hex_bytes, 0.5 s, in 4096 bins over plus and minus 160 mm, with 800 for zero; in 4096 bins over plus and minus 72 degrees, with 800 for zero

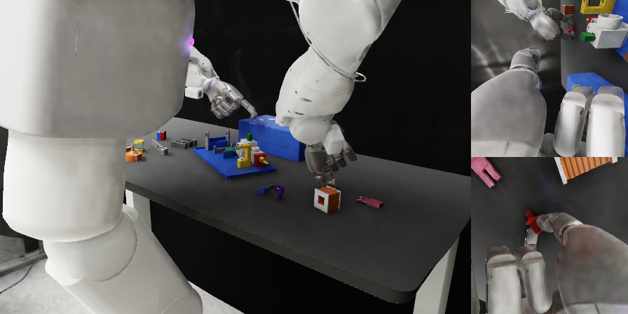R 217 337 839, 28 94 -22, -60 -1 -80, 8, tips -36 -91 190, -35 -106 191, -19 -80 97, 0 -82 92, 20 -87 81. L 16 208 1138, 26 24 -94, 59 73 35, 69, tips -52 62 200, -51 143 200, -17 78 100, 1 80 93, 21 82 84. Camera 347, 0 30 95, 100 0 0

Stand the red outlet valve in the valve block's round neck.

84D7FB734800800800FFF80080080080080080080080080080080080080080080080080080080080080041F800800800800800800800800800800800800800800800
